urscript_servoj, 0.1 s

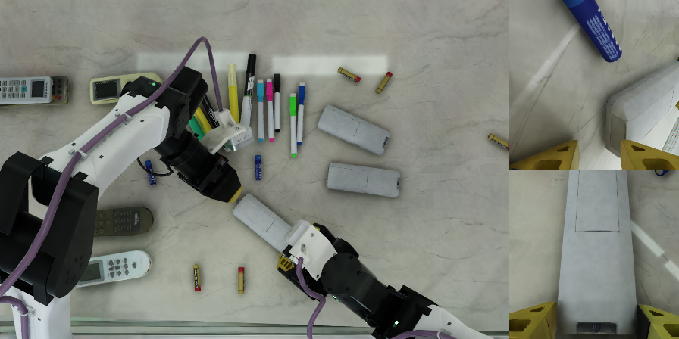R joints 55 83 13 29 3 4, 186 -58 15, 47 58 -66, 77 -64 -1, 44. L joints -25 128 85 -60 43 19, 277 53 19, -44 -56 -70, -44 -55 71, 23. Camera 151 -1 847, 20 1 -98, 0 -100 -1
servoj([0.9623, 1.4555, 0.2212, 0.5133, 0.0458, 0.0622]) # right
rq_move(134) # right
servoj([-0.4280, 2.2280, 1.4869, -1.0522, 0.7557, 0.3363]) # left
rq_move(192) # left

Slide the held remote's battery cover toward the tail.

rq_move(162) # right
servoj([-0.4405, 2.2396, 1.5098, -1.0724, 0.6379, 0.3231]) # left
